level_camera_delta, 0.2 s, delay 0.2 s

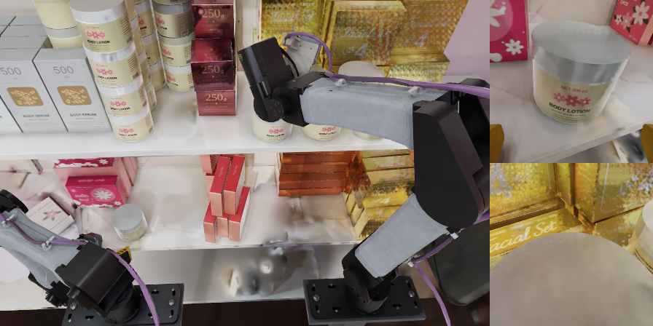R 119 436 617, 42 34 84, 89 1 -45, 90. L -380 921 505, 38 22 90, 92 -15 -35, 92. Camera 567, 0 75 67, 100 0 0

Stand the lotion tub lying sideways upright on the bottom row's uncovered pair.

R503500498499502498484 L502500499500501498501
